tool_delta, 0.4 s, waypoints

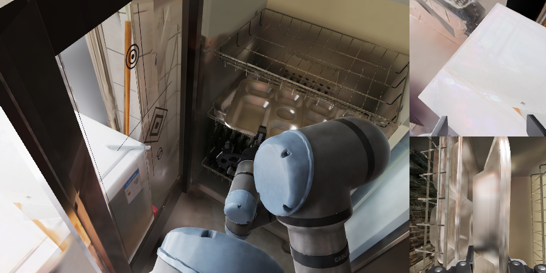R 233 665 617, 32 11 94, 3 -99 11, 31. L -466 407 279, -9 88 47, 99 1 16, 87. Camera 1019, 6 75 66, 100 -8 0

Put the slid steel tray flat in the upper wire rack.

R499527496501500500469
